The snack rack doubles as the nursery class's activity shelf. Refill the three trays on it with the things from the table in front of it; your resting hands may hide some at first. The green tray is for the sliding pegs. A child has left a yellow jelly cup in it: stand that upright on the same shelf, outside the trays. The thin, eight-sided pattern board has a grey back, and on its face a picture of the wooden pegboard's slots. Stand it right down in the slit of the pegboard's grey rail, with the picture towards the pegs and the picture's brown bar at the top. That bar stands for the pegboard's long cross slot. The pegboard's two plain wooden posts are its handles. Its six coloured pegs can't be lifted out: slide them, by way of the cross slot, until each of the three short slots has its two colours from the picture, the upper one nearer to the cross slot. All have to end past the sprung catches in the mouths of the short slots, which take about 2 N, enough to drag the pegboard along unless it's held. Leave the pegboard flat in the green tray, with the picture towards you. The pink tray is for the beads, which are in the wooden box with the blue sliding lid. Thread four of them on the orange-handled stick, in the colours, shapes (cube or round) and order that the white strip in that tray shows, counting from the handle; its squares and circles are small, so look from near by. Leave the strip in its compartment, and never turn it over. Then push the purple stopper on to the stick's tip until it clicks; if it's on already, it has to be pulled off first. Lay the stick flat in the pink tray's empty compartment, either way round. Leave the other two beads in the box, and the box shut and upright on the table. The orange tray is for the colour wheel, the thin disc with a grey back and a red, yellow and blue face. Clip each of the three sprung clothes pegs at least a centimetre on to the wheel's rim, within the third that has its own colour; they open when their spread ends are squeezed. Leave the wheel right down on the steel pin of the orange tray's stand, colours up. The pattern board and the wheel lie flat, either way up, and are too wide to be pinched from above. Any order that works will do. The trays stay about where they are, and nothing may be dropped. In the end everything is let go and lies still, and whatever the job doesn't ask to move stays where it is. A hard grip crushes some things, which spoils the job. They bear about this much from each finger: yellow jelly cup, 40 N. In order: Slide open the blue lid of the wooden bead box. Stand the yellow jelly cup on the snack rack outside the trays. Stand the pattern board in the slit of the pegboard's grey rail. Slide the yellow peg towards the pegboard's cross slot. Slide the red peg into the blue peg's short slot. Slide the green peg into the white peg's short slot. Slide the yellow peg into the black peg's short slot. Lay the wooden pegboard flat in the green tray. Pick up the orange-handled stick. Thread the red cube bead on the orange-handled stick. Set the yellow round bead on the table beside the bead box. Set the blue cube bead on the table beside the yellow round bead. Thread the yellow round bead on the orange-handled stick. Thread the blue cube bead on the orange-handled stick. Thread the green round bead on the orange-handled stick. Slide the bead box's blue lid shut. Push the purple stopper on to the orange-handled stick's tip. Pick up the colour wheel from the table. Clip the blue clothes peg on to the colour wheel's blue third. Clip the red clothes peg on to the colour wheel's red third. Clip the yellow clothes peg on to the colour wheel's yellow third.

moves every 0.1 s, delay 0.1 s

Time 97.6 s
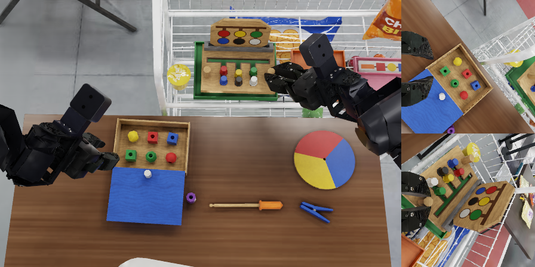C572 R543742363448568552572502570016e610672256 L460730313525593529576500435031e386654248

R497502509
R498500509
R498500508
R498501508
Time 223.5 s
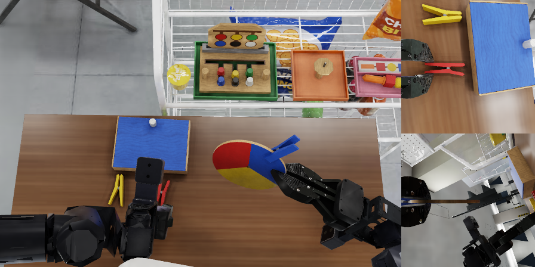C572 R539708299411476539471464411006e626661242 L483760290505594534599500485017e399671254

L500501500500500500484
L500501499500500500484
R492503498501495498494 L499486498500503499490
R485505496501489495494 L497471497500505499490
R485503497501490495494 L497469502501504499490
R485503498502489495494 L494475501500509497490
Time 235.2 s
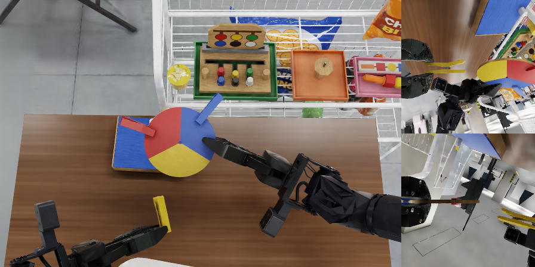C572 R506718315409475533508411454006e611669258 L491728274584535542546413481017e374651217

R494498494492500507494 L519493500502500492490e506518503
R494497494493500507494 L514493505501501493490e505515502
R494498493494500506494 L510492507501501494490
R495498494495500505494 L508494506501500495490
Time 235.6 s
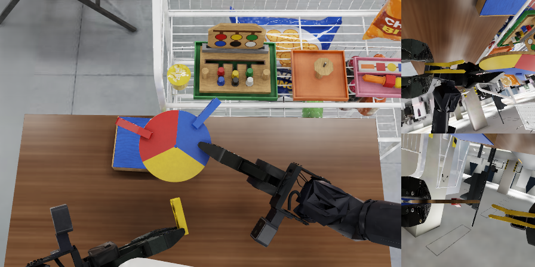C572 R504717313412470536517408464006e610671257 L499724273588524541535409479017e377658220

R495498495495499504494 L507494505502500496490
R496499497497499503494 L504497504
R496498497497500504494 L501498503
R495498495494500506494 L500499502
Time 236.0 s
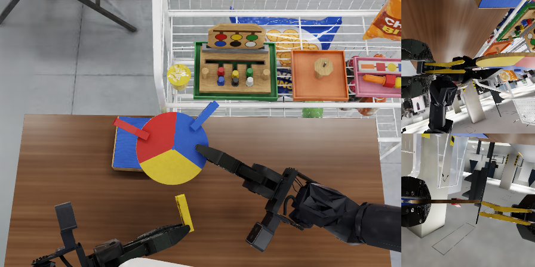C572 R503716312413467537522407469006e609673257 L501723274589520541531408478017e378660221

R494498493493500507494 L500499502
R494497493493499506494 L500499502
R496498495495499504494 L500498502
R498498498e500505496 L500499502
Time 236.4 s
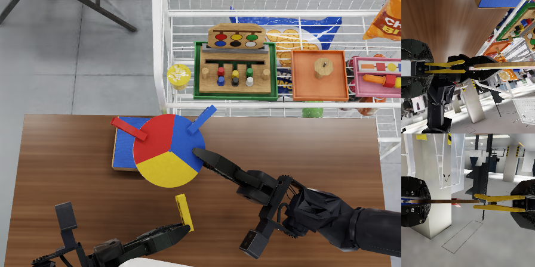C572 R502716310416464540529407477006e608675257 L501723275589519542531408478017e378660221

R498499498e500504496
hold
hold
hold
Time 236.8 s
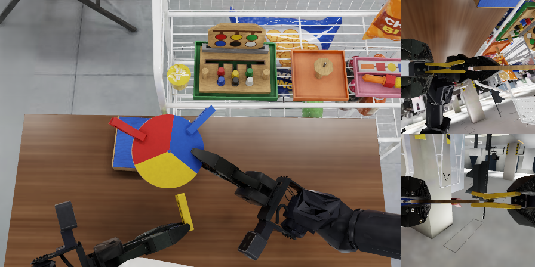C572 R501715309416463540531407478006e608675256 L501723275589519542531408477017e378660221

L499497504
L498495508
L497495510
L496496510
L495496512
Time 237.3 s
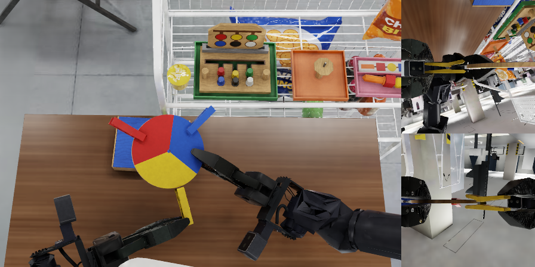C572 R501715309416463541531407478006e608675256 L500721278589519542530408477017e377659222

L493495516
L495496511
L497499505
L499500500499500500530
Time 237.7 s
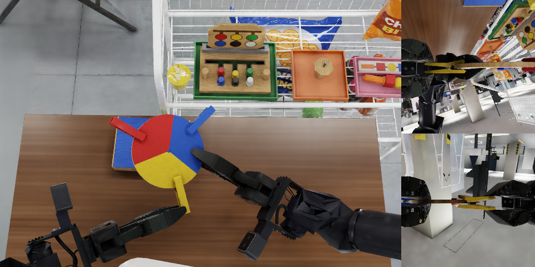C572 R501715309417463541531407478006e608675256 L499719283589519542531408477017e377658223

L499500500499500500530
L499500500499500500525
L500501499500500500511
L500500500
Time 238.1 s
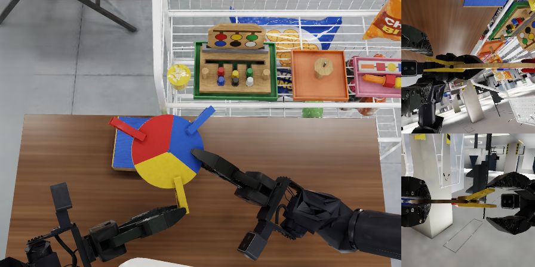C572 R501715309416463540531407478006e608675256 L499719283589519542530407478044e377658222

hold
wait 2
L494502486
L488503472
L488505475
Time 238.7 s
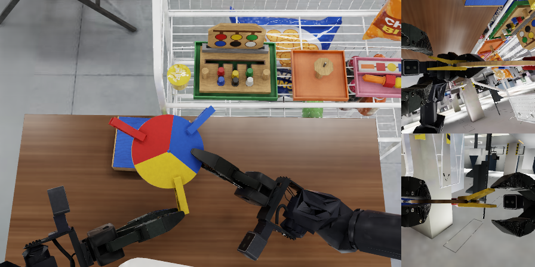C572 R501715309416463540531407478006e608675255 L497719279589519542530407477045e376657221

R513500509500505501494 L490504478
R525499518499510501494 L490502477
R530497520499512501494 L489504474
R518496511500507501494 L493503484
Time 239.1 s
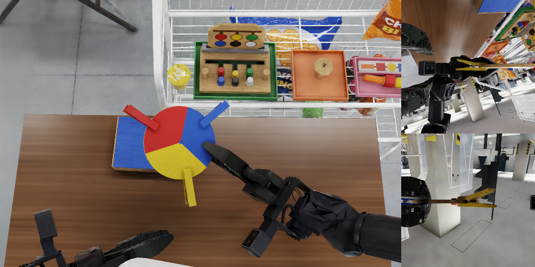C572 R508716314421463549529407476006e610675253 L493720270589519542530407477045e375652216

R518497511500507501494 L497502494
R525496517499510502494
R530496520499511502494
R517497512500507501494
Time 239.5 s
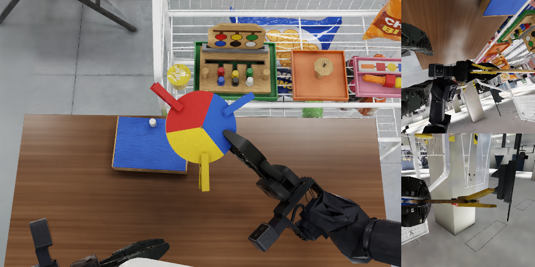C572 R518715320429462559527407474006e613674250 L491721267589519542530407478045e374651214

R518497512499507501494
R525497517498510501494
R531498520499512501494e508501488
R517498511500507501494e504503491
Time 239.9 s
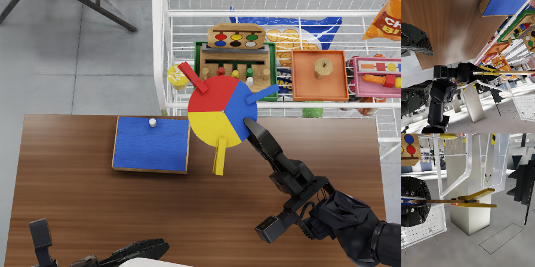C572 R528714326437463569524407472006e616673248 L491721267589519542530407478045e374651214

R518501512498508500494
R526502518497511500494
R530501520497512500494
R517500511498506500494
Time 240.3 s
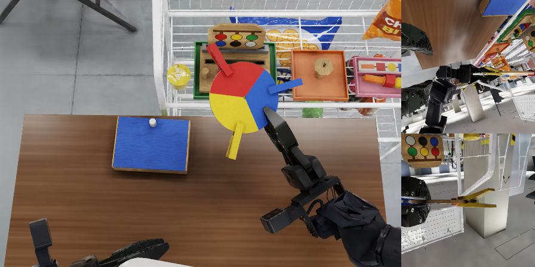C572 R538715332448465578520406472006e617673245 L491721267589519542530407478045e374651214

R516501512498507500494
R524505518496511500494
R526505518496511499494
R526505518495511499494
